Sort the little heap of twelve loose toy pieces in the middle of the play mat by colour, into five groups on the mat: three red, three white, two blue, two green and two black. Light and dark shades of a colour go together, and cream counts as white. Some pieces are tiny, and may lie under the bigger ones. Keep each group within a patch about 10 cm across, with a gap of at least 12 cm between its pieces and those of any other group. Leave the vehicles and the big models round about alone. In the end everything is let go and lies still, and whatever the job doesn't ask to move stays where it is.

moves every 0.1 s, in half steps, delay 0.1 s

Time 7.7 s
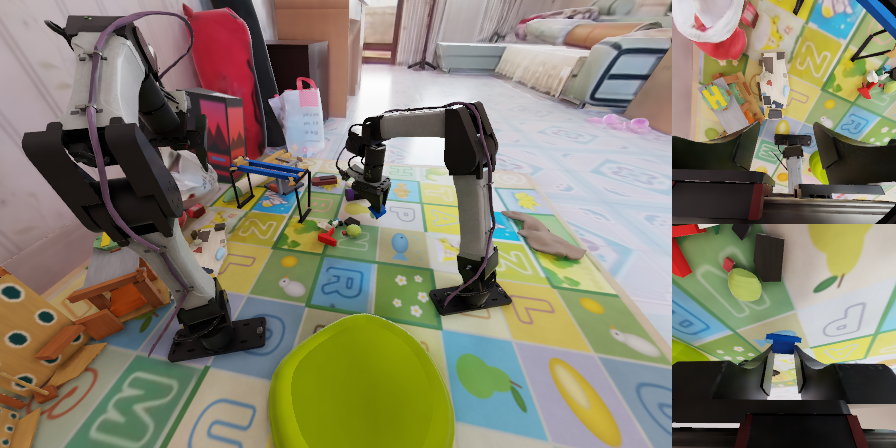C539 R540612418500600500555500583030 L413562385490589544598500521087

R645488568496486497500
R641488569498486500500
R638488573498484500500
R633490578498484500500
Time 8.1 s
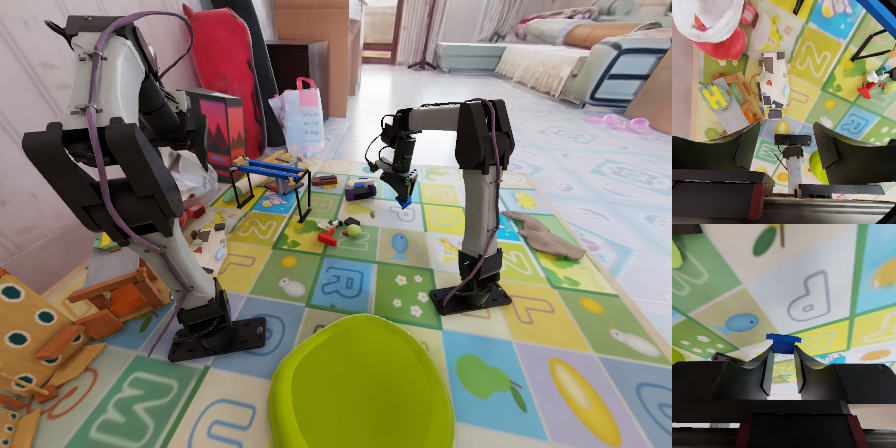C539 R564611431500600500556500583030 L413562385490589544598500521087

R629502579496484499500
R619522568492486499500
R608534558492486499500
R584550542492486499500
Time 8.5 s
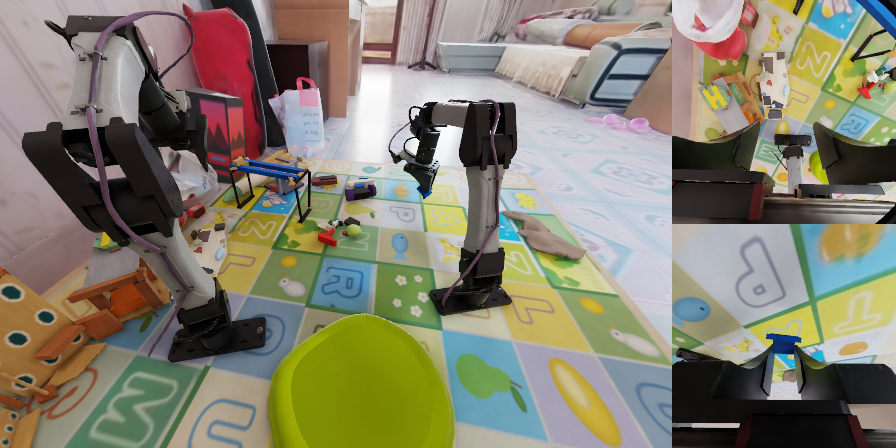C539 R585611445500600502556498583030 L413562385490589544598500521087

R565560535494486499500
R541564525496488499500
R524566526500490500500
R513560520502494500500
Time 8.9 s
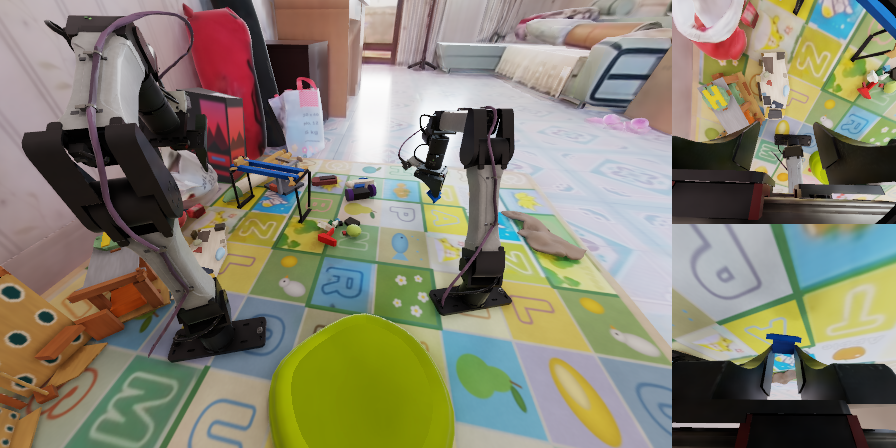C539 R595619449500600498553502585030 L413562385490589544598500521087

R510556514
R508546511
R509536509
R509528508
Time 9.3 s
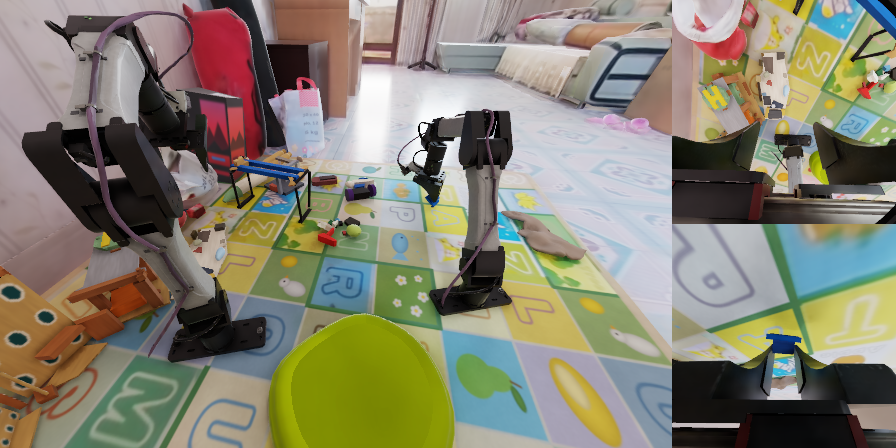C539 R595624450500600499551501586030 L413562385490589544598500521087

R509524506
R508522503
R508522501
R506520499
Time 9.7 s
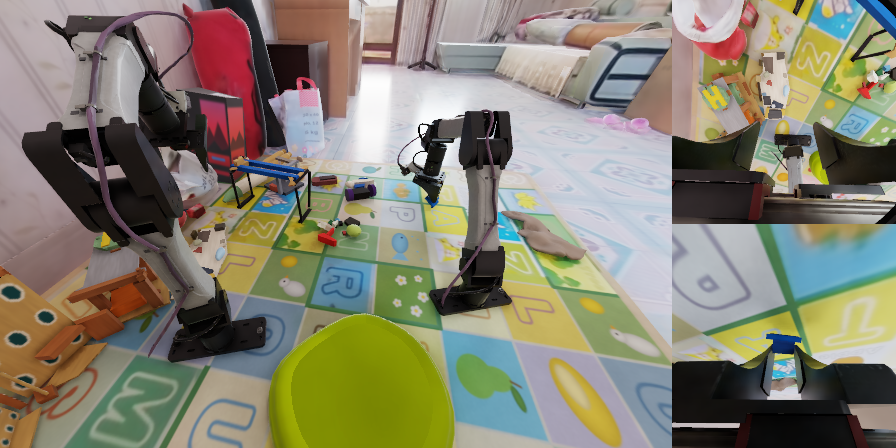C539 R596626451500600500551500586030 L413562385490589544598500521087

R504512501
R502504502
hold
R500498502502500500515
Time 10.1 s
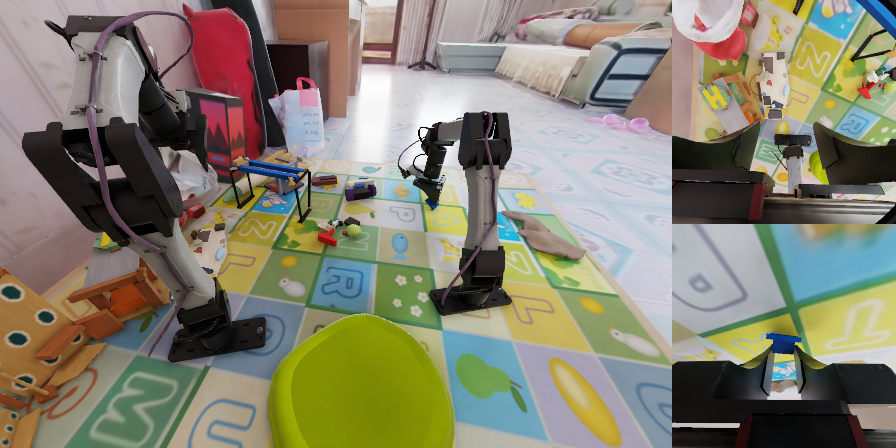C539 R596628450500600498551502586030 L413562385490589544598500521087

R500498502502500500515
R500498500500500500511
hold
hold
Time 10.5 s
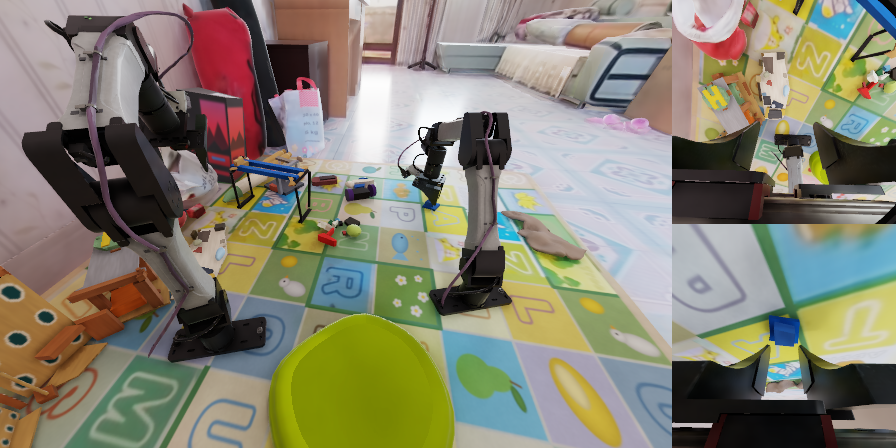C539 R596628451500600499551501586044 L413562385490589544598500521087

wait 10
R489478492500492500500
R478458488500482500500
R440448468500466500500
R404438454502454500500
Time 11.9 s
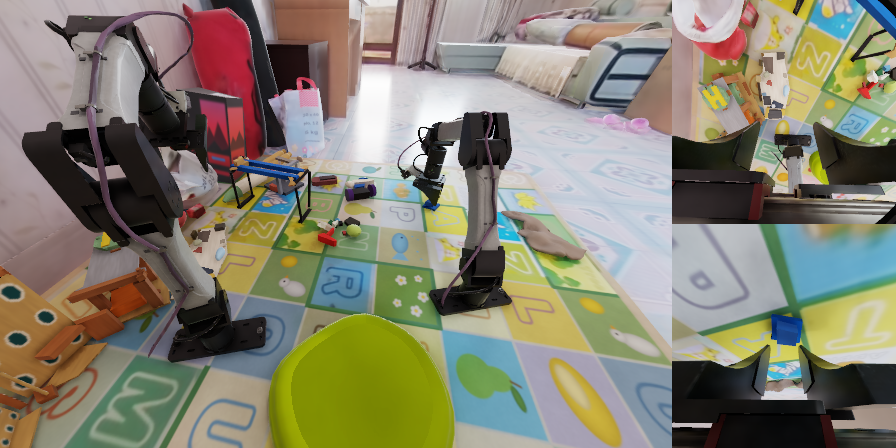C539 R596628450500600497548503588044 L413562385490589544598500521087

R368440436506442501507
R354448428508436501507
R354464426508436503508
R359476435510438504500
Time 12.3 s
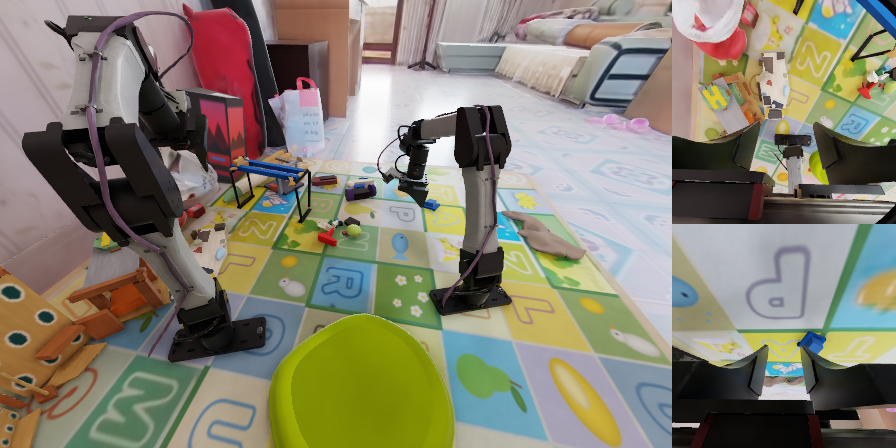C539 R576622438501600494520505598052 L413562385490589544598500521087

R358482441511440506510
R355482444513440506508
R355480446513440508505
R357478447513442508500
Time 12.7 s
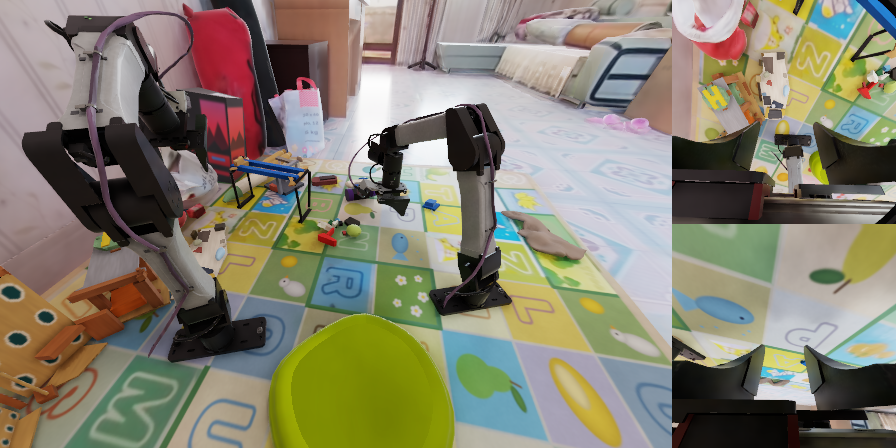C539 R553622426504600493486507599062 L413562385490589544598500521087

R368480449511446510500
R376480454511450510500
R386482464511456510500
R393488471509460509500
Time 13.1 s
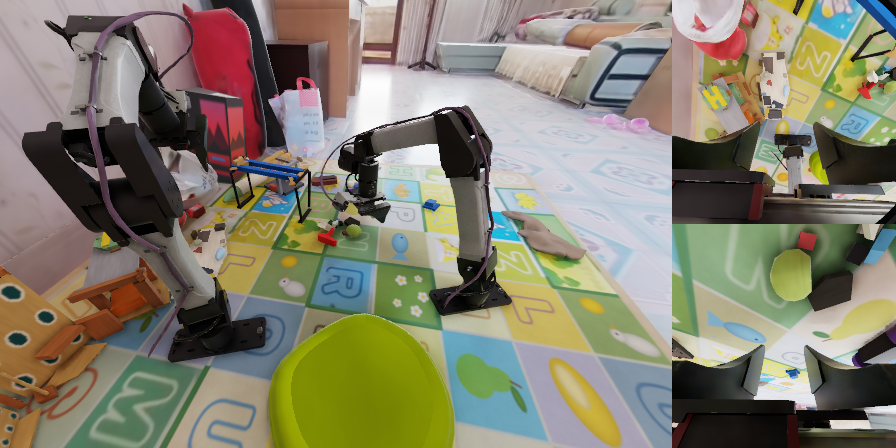C539 R533621415504600496457505590062 L413562385490589544598500521087

R411502474505466507500
R425514474502470502500
R444518481502478502500
R451516488503482505500
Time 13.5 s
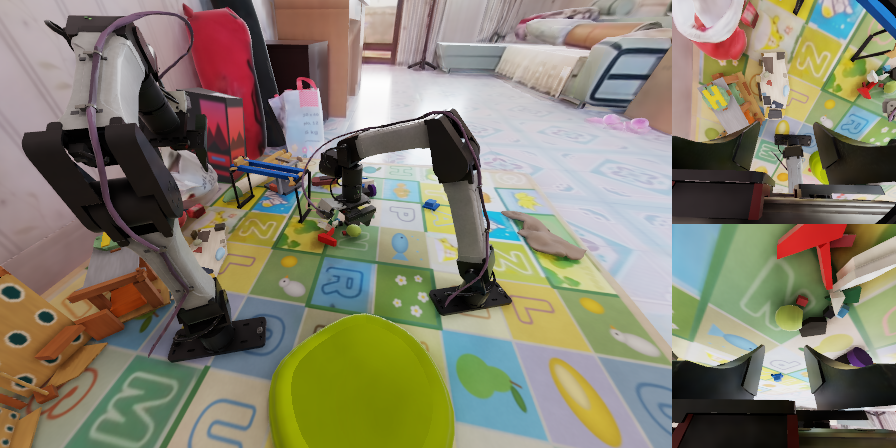C539 R521622410503600498442504581062 L413562385490589544598500521087

R464512496503488505500
R469510503505490507500
R473506506505494507500
R473504506505494509500
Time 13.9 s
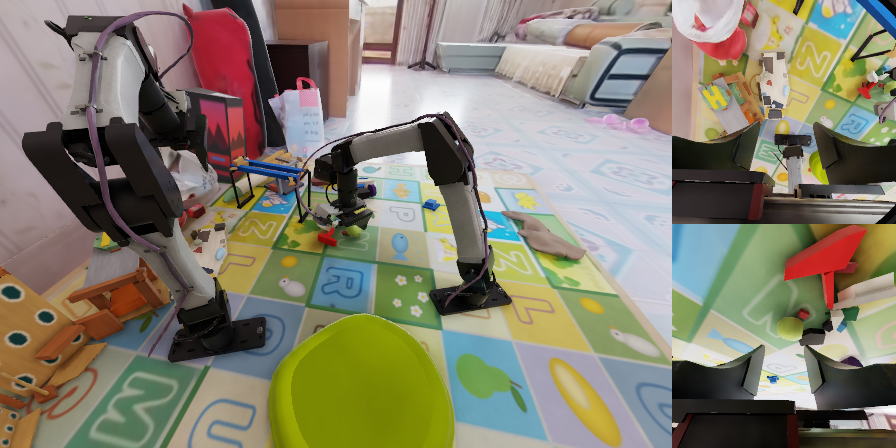C539 R519624408504600497438505578062 L413562385490589544598500521087

R475502504505496507500
R475502504505496507500
R477502504505496507500
R477502504505496507500
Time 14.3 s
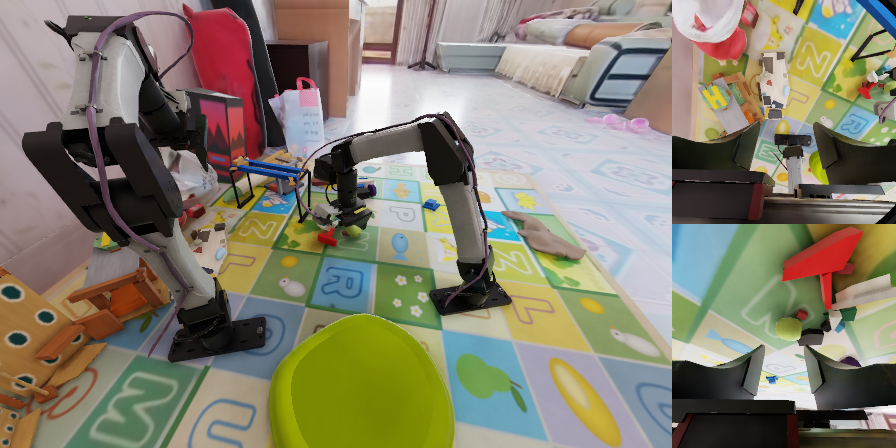C539 R518624408504600497438504578062 L413562385490589544598500521087

R479502503505496505500
R487502504
R493502503
R497500504
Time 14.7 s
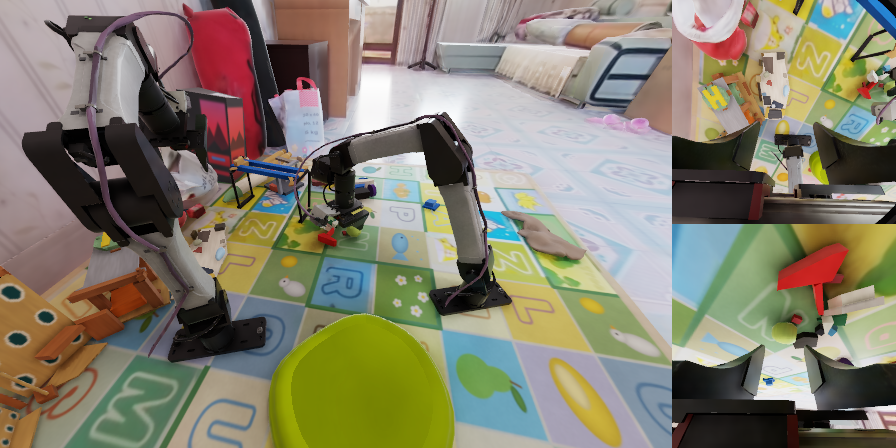C539 R515624408501600499436502577062 L413562385490589544598500521087

hold
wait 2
R502512500
R504526499
R506536499
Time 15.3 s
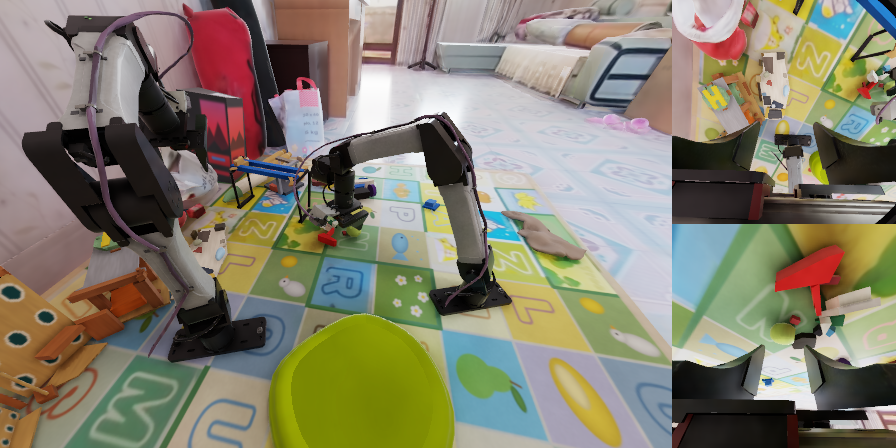C539 R515624409500600500436500577062 L413562385490589544598500521087

R511546496
R509544495
R509540497
R507532497
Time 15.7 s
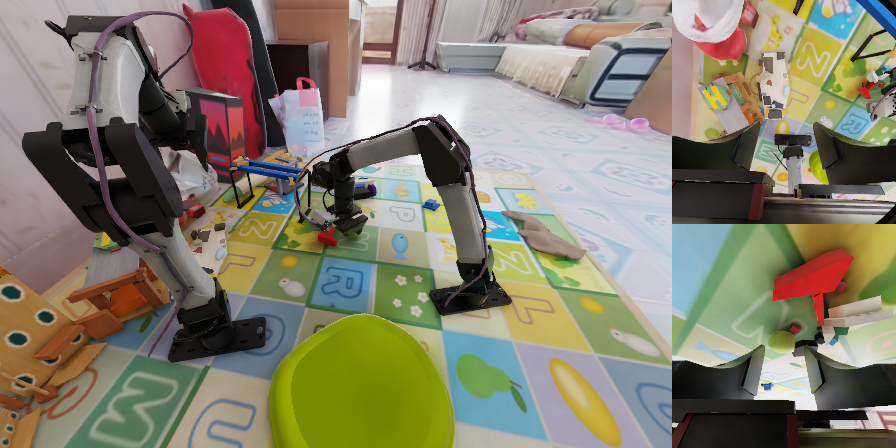C539 R515629409500600500436500577062 L413562385490589544598500521087

R509528495
R509522495
R511516494
R511514494
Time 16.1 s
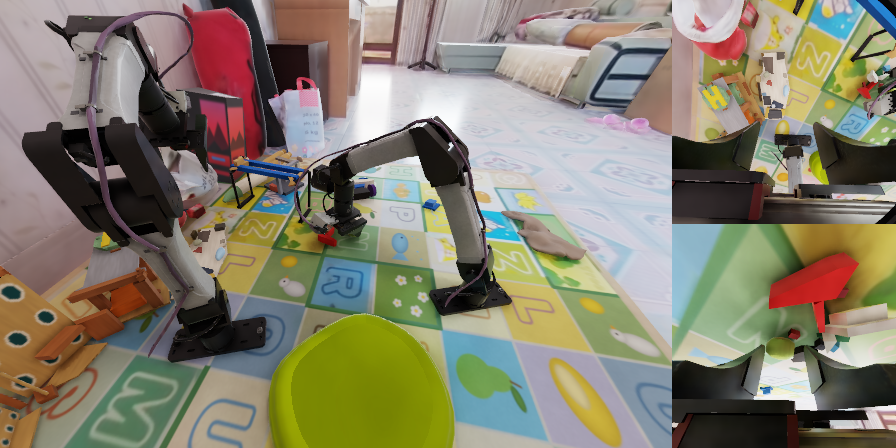C539 R514632409499600500436499577062 L413562385490589544598500521087

R513512494
R513512492
R513512492
R513510494
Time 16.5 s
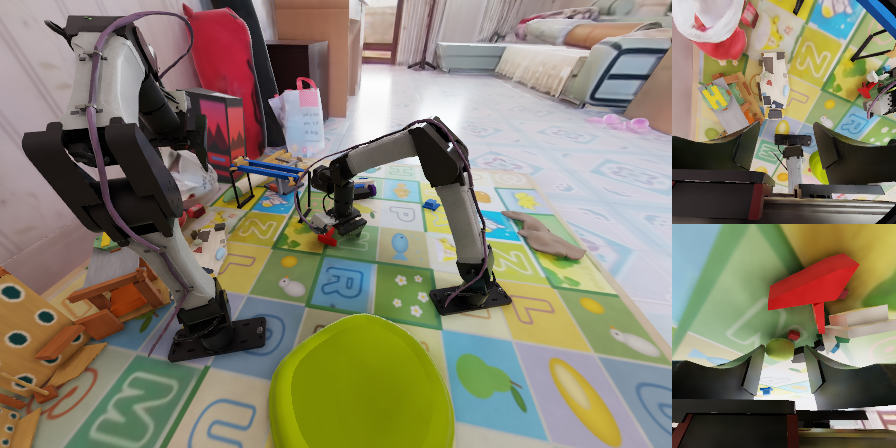C539 R514633409500600500436500577062 L413562385490589544598500521087

R507504497
R504502499498502500495
R502500500498502500495
R502500500500502500493
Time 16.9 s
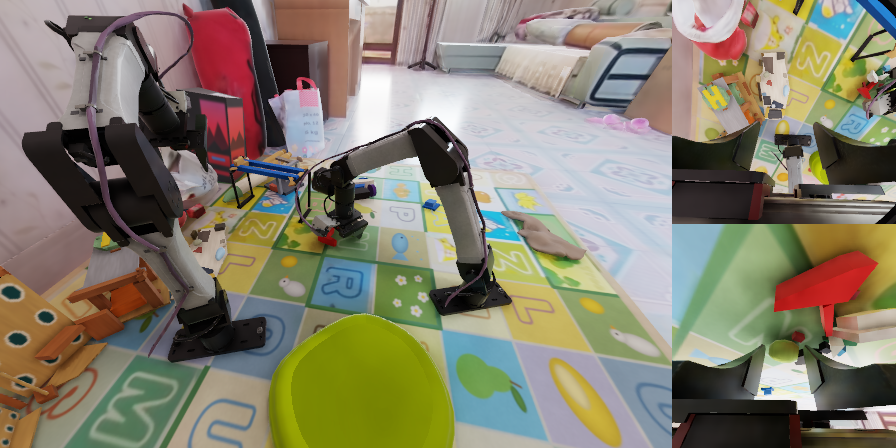C539 R516634408501600500436501577059 L413562385490589544598500521087

R500500498500500500493
R500500498500500500493
R502500500500502500493
R500500500500502500493
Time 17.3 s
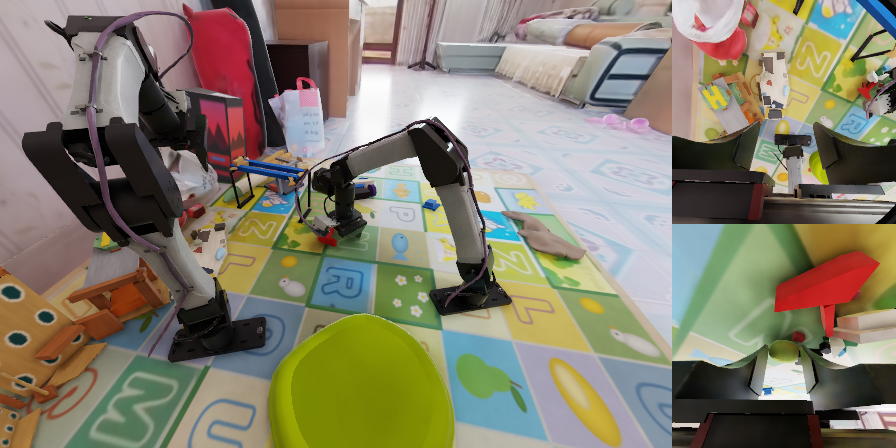C539 R516634408501600500436501577050 L413562385490589544598500521087

R500500500500502500493
R500500500500500500493
R500500500500500500493
R500500500500500500495
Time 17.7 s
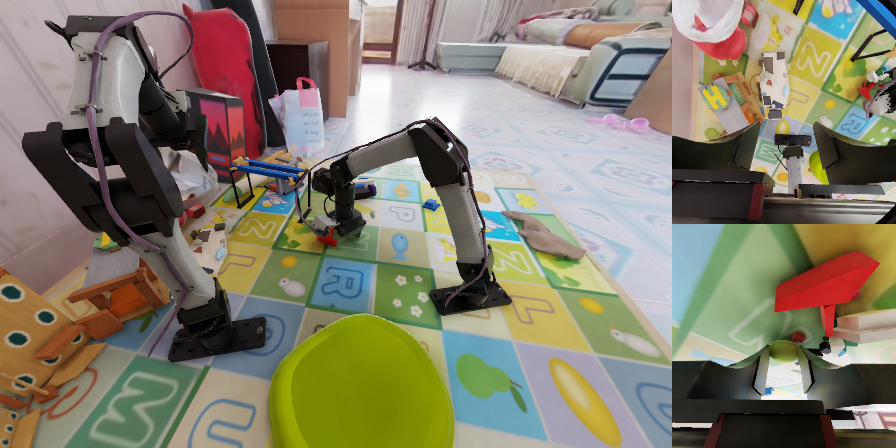C539 R516634408501600500436501577044 L413562385490589544598500521087

R500476498500502500495
R500450500500502500506
R512428463500510500500
R525408431500518502500
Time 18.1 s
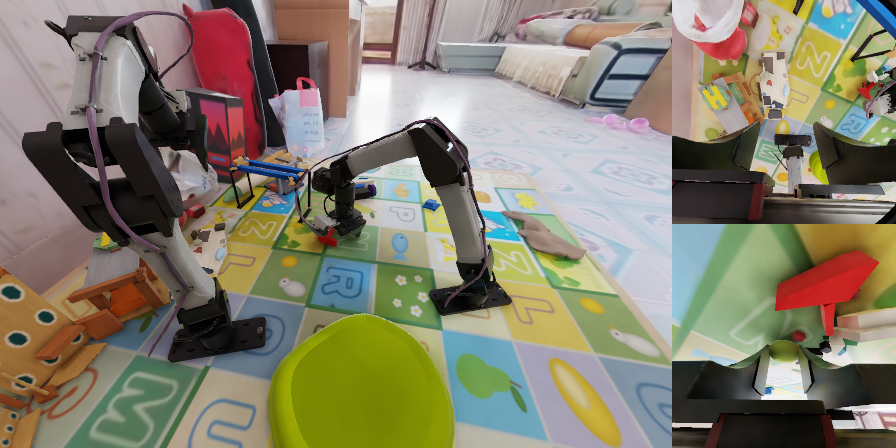C539 R516633408502600499436501577044 L413562385490589544598500521087

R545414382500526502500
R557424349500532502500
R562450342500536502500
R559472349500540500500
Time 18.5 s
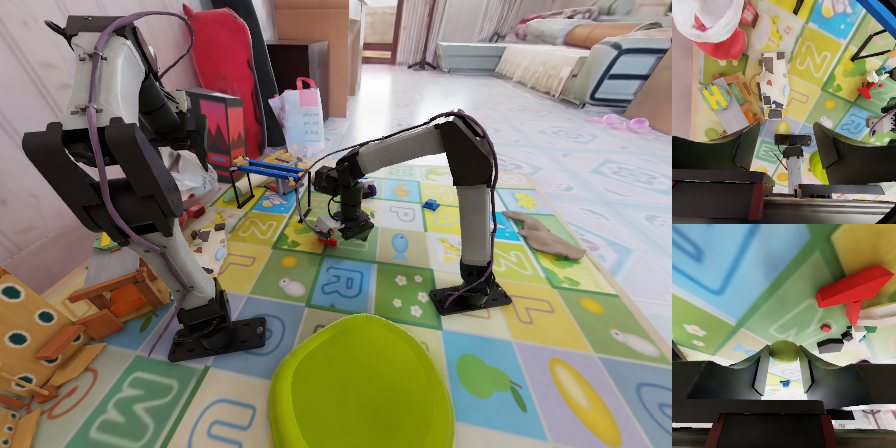C539 R521624391501600500442501582044 L413562385490589544598500521087

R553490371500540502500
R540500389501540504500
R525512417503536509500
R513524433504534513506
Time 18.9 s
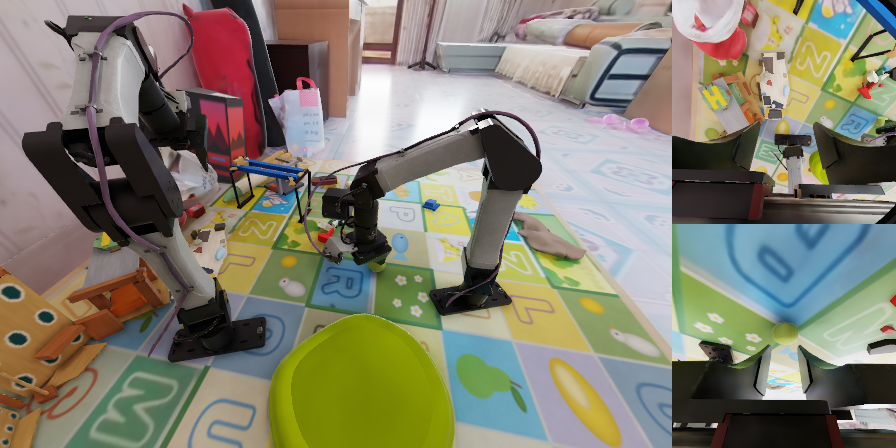C539 R531625370507600498454505588041 L413562385490589544598500521087

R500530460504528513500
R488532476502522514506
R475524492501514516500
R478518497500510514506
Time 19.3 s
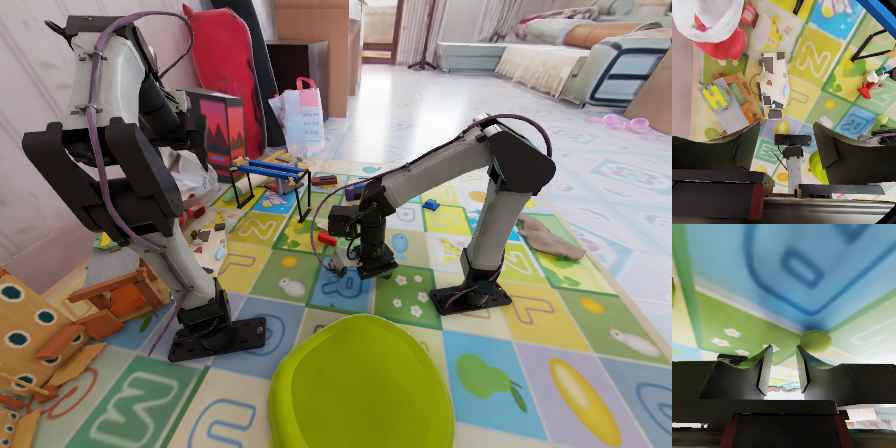C539 R534631363506600500463502593037 L413562385490589544598500521087

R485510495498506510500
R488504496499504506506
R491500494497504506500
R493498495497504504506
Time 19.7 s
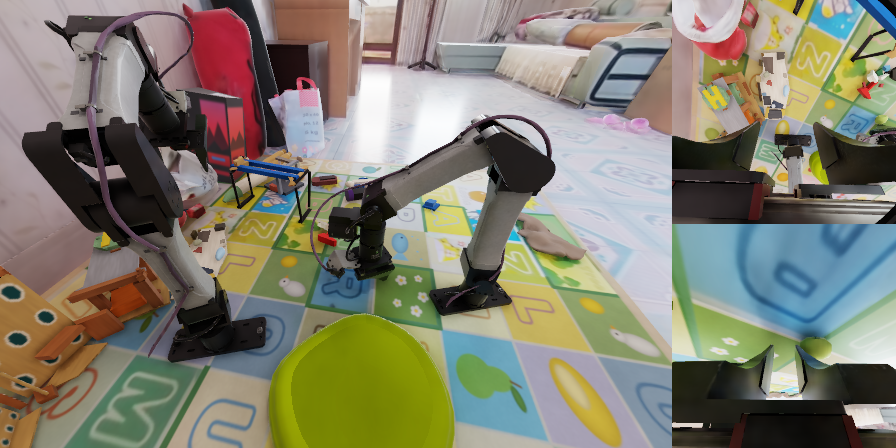C539 R533633364503600501465500594032 L413562385490589544598500521087

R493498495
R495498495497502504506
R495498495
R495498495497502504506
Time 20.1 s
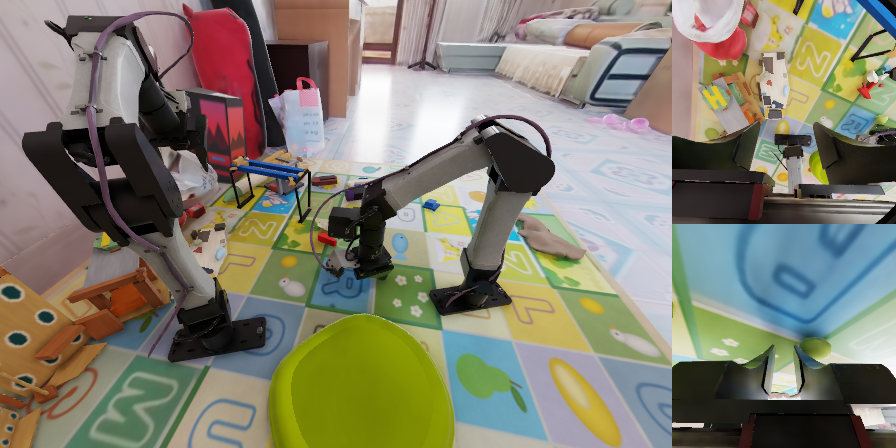C539 R532633364502600501466500594028 L413562385490589544598500521087

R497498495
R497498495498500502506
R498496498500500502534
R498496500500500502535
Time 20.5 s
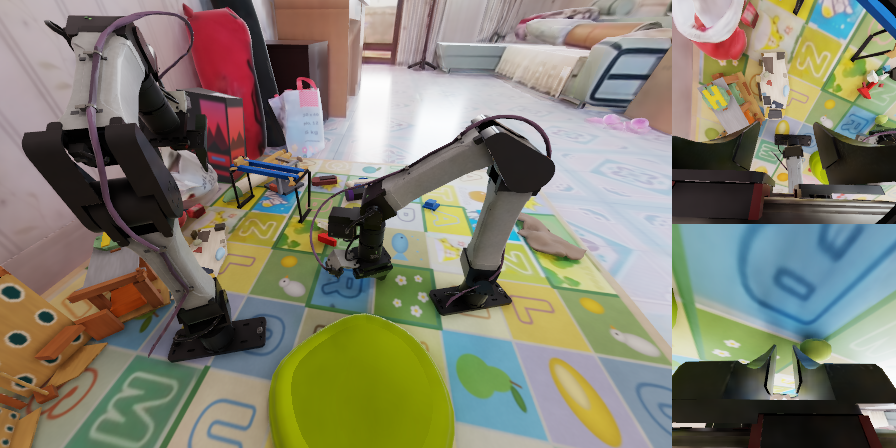C539 R532633363502600500467500594030 L413562385490589544598500521087

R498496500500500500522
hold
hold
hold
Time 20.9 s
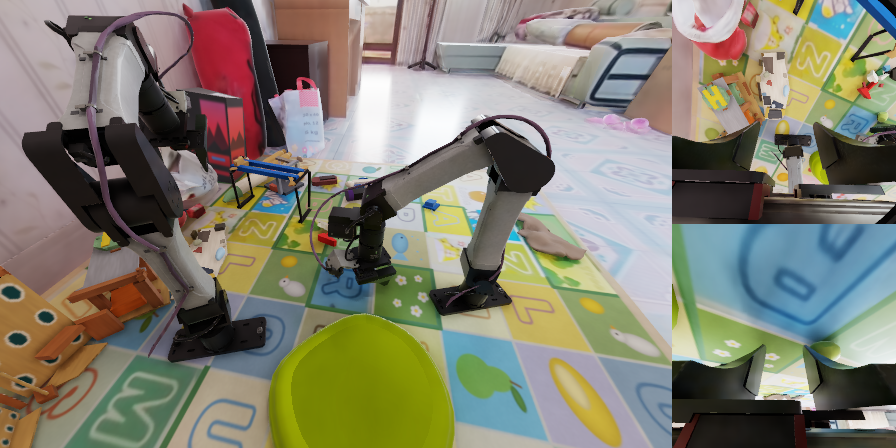C539 R532633363502600500467501594058 L413562385490589544598500521087

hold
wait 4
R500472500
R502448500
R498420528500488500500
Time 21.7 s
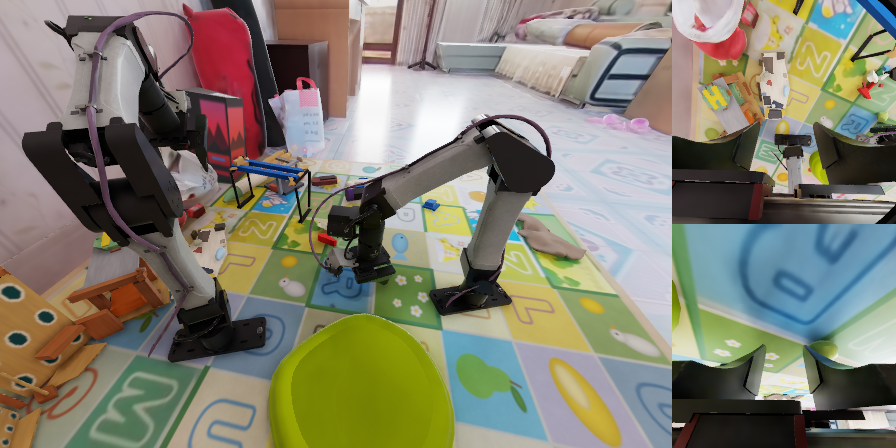C539 R531631363501600500467500594058 L413562385490589544598500521087

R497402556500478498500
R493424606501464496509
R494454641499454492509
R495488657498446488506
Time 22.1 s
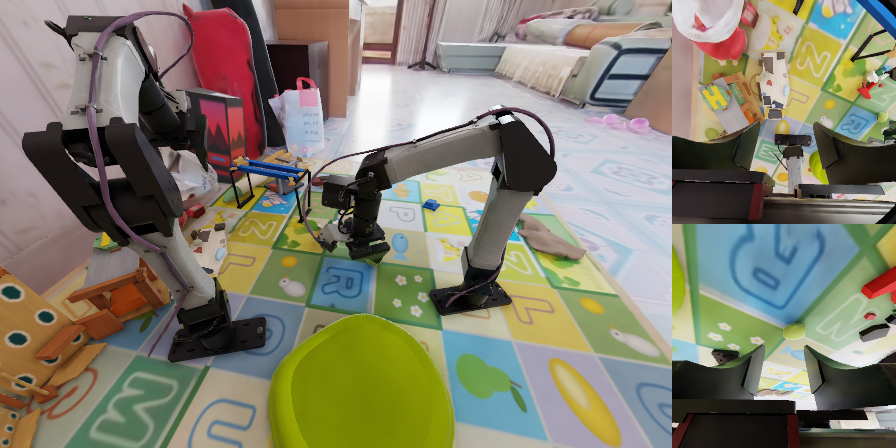C539 R525617374495600502461496592064 L413562385490589544598500521087

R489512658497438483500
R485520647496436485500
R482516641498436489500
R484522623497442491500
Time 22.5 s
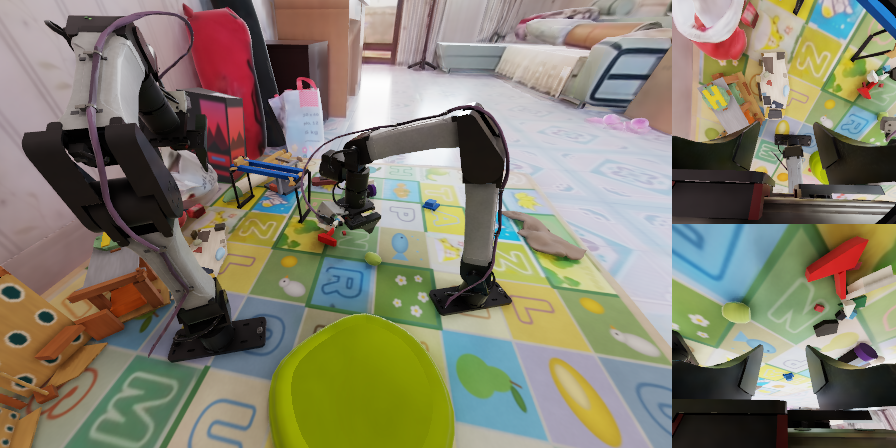C539 R521616400497600502444497582067 L413562385490589544598500521087

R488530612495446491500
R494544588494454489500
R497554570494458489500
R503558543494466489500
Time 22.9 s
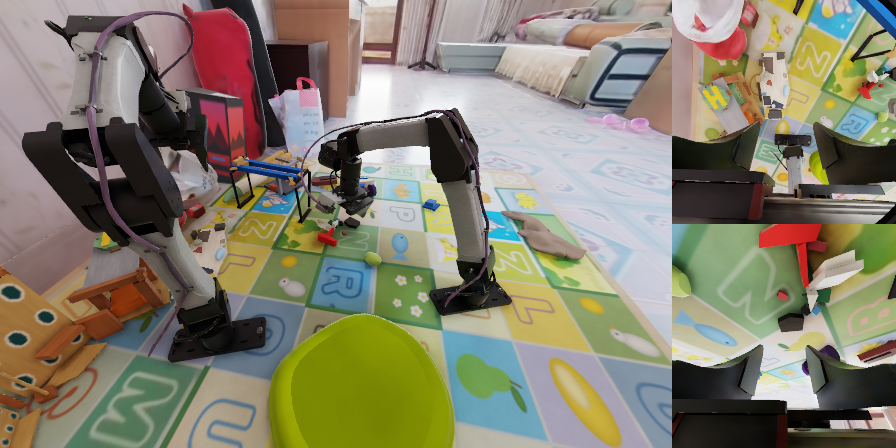C539 R517619419497600503428496569067 L413562385490589544598500521087

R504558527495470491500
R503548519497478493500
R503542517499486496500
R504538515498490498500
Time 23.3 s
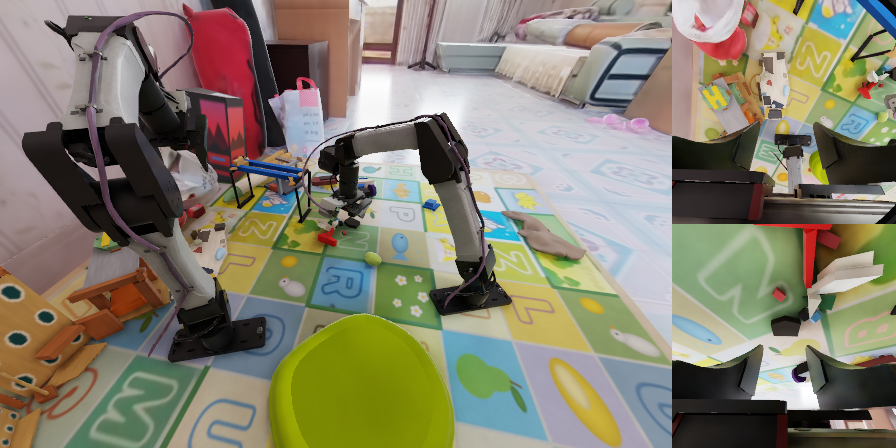C539 R517623422500600500420500561067 L413562385490589544598500521087

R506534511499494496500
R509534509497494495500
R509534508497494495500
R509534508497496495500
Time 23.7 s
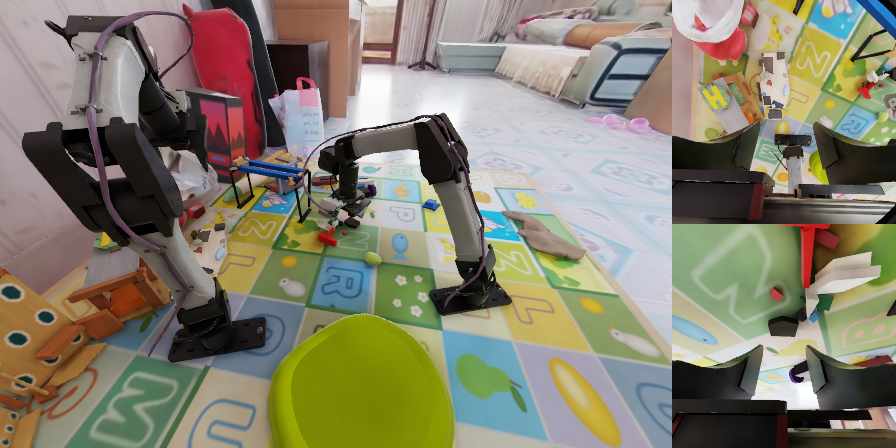C539 R516624423499600501420499559067 L413562385490589544598500521087

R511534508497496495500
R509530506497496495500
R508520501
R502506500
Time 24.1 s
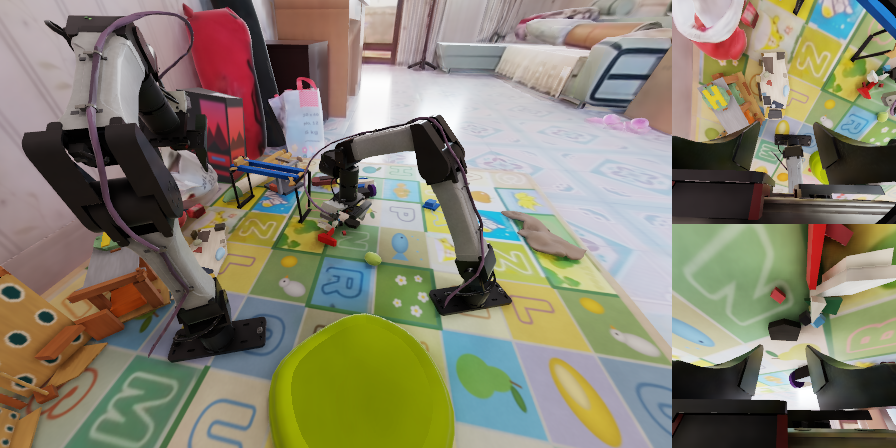C539 R517628424501600499419501558067 L413562385490589544598500521087

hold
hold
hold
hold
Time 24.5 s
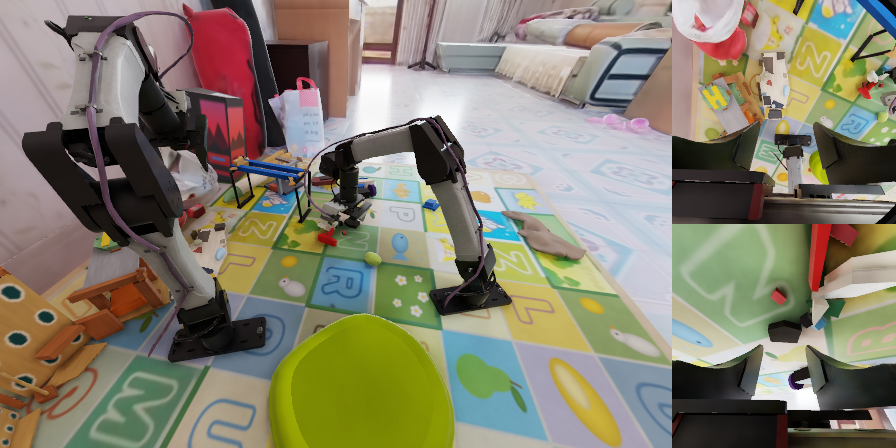C539 R517628424501600499418501557067 L413562385490589544598500521087

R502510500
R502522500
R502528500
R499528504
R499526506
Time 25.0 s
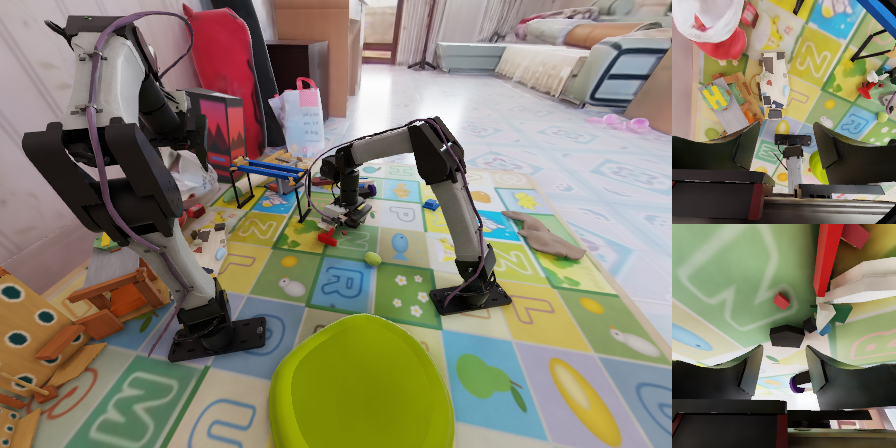C539 R518631423502600499418502557067 L413562385490589544598500521087

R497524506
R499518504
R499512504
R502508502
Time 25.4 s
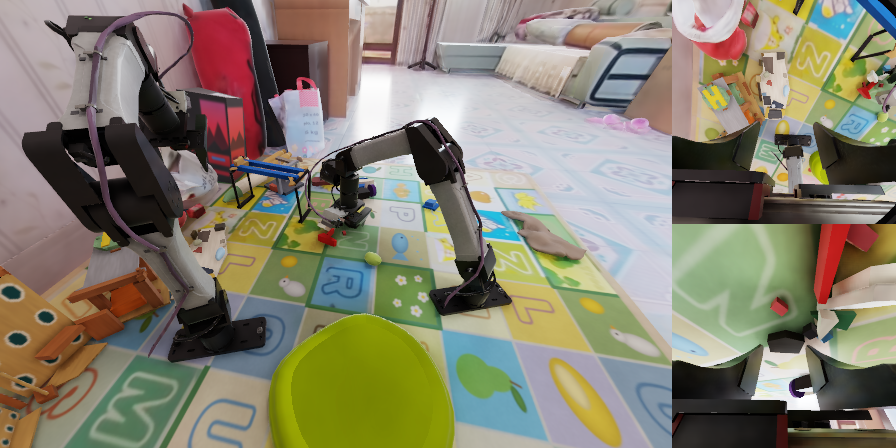C539 R518634423501600500418501557067 L413562385490589544598500521087

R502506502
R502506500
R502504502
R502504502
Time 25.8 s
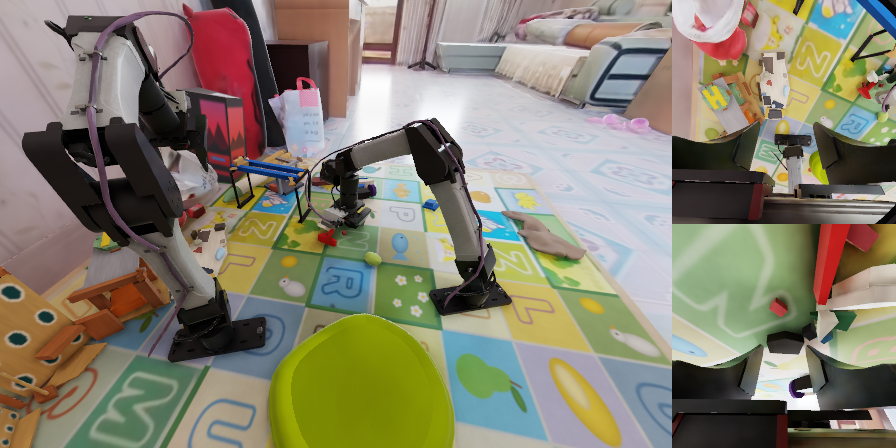C539 R517634423501600500418501557067 L413562385490589544598500521087

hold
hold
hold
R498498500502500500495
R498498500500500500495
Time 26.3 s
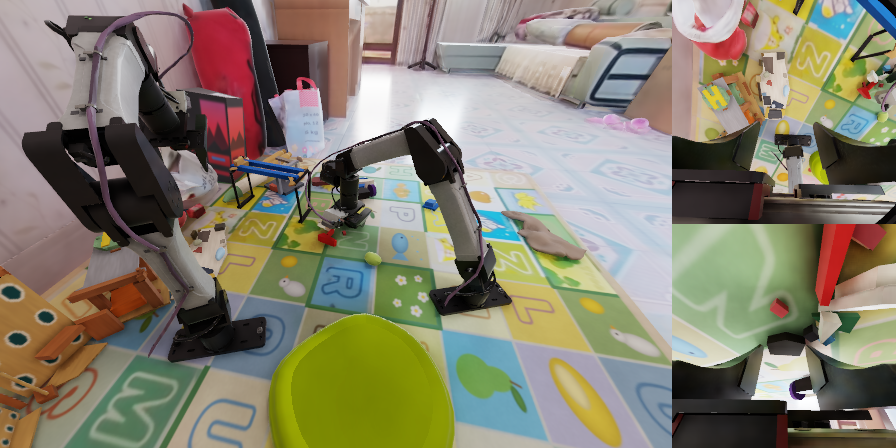C539 R518635424501600499418502558067 L413562385490589544598500521087

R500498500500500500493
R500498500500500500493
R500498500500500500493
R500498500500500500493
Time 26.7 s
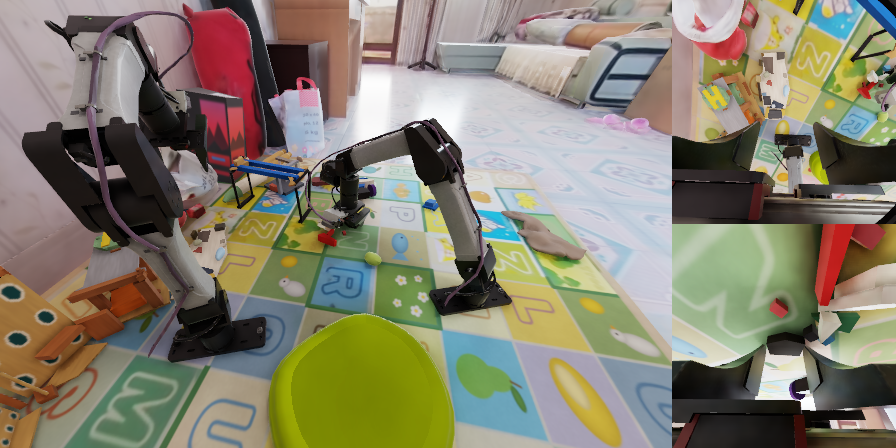C539 R518635424501600499418501558057 L413562385490589544598500521087

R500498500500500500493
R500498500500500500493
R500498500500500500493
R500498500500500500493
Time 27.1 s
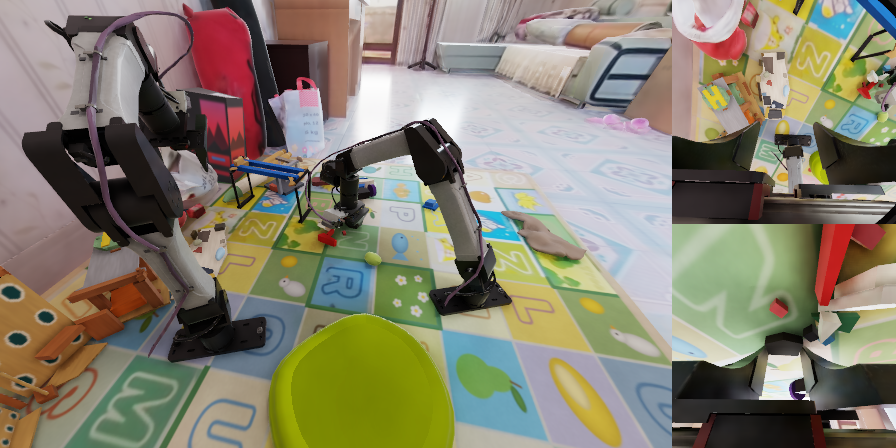C539 R518635424501600499418501558049 L413562385490589544598500521087

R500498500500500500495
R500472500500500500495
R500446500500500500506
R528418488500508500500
